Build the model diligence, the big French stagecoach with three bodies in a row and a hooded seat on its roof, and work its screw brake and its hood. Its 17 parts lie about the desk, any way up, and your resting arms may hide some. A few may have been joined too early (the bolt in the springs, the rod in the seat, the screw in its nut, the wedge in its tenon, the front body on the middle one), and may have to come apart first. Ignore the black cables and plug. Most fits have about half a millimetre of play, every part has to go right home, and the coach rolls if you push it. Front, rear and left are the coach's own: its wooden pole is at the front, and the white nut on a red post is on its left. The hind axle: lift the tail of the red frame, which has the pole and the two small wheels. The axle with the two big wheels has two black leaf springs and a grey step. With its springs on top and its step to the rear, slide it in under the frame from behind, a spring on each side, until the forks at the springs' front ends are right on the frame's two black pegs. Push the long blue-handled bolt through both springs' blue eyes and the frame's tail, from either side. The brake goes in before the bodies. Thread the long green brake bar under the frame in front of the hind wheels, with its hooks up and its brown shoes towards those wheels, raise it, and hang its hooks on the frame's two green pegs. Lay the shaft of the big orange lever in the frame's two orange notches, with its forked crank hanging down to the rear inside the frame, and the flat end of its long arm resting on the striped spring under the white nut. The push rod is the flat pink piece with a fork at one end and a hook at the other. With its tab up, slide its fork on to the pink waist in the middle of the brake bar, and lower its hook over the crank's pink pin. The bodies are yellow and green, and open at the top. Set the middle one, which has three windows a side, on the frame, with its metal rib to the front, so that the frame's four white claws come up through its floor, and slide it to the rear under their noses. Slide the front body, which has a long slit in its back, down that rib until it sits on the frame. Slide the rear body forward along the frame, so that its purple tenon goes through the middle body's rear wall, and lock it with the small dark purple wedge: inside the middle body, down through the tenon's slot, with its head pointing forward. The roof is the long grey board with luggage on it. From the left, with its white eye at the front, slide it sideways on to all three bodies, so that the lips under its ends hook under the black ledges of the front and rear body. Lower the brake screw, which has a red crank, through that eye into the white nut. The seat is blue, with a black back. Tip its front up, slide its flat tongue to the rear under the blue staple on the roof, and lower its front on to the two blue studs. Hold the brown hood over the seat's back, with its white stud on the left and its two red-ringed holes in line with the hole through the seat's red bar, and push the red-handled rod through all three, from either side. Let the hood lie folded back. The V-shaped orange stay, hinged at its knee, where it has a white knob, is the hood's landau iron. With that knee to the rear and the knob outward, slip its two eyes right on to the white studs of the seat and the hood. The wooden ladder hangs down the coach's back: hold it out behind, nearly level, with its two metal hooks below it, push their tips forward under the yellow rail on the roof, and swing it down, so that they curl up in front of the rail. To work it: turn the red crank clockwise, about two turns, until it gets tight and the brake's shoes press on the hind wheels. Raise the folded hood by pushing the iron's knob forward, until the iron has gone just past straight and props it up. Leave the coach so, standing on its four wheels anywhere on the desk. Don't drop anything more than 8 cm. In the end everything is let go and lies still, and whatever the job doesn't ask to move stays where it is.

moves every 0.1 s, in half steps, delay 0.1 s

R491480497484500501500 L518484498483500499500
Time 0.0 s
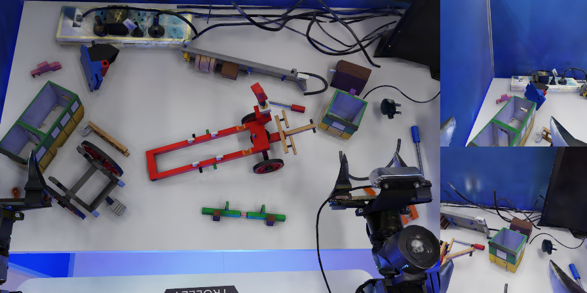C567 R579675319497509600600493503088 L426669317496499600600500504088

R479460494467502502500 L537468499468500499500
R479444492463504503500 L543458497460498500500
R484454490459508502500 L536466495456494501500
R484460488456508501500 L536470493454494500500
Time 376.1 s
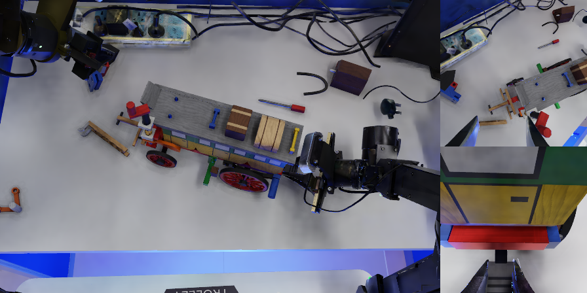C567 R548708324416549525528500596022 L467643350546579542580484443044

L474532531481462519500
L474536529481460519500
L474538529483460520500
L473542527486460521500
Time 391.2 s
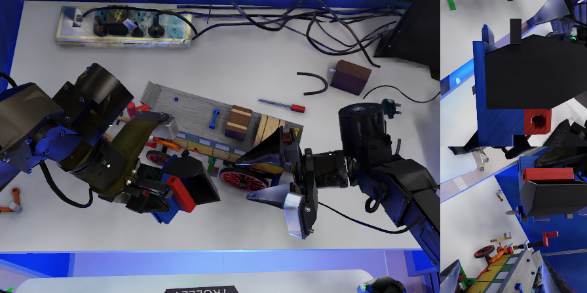C567 R522662303405532497471416546075 L493657291552583480573445461020

L516530516501506504490
L514530512499506504490
L514532512499504504490
L511524509499504503490
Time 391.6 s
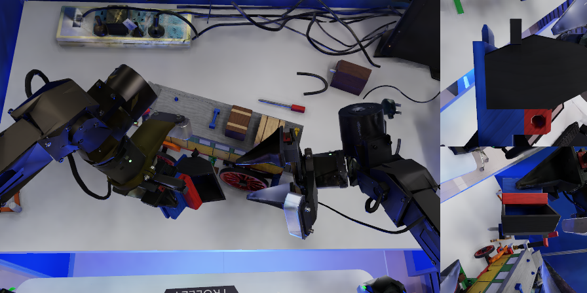C567 R522662303405532497471416546075 L495663294547586478575448460020

L511518507501504502490
L510514505
L510512505500504500490
L509512503
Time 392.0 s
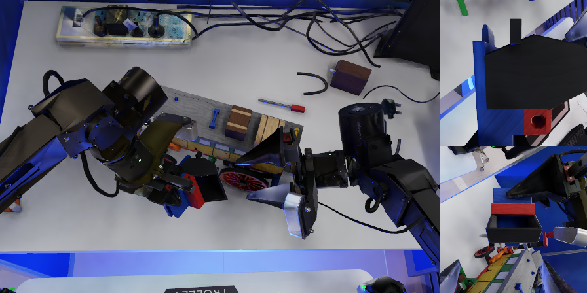C567 R522662303405532497471416546075 L495667295544587477576450459020

L509512503500502500490
L509510503500502500490
L507506502
L504502501
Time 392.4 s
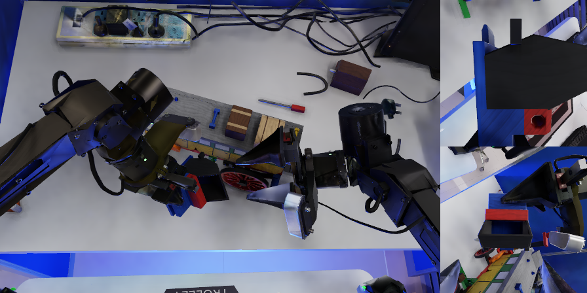C567 R522662303405532497471416546075 L496669296543587477577451458020

L504498499
L506498498
L506498498
L504498499
L504498499
L504498499
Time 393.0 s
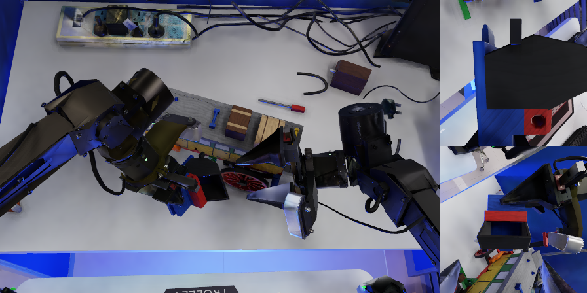C567 R522662303405532497471416546075 L496669296543587477577451458020

L504498499
L504498499
hold
hold
hold
